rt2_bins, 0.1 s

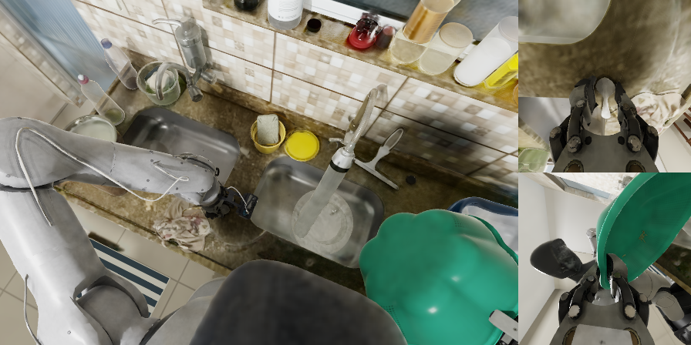R 262 -286 425, 27 96 -2, 24 -9 -97, 6. L 307 224 14, 2 -17 -99, -100 -6 -1, 30. Camera 175 41 872, 32 14 -94, 41 -91 0

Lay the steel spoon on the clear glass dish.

0 128 128 128 128 128 128 255 128 127 131 128 128 128 255
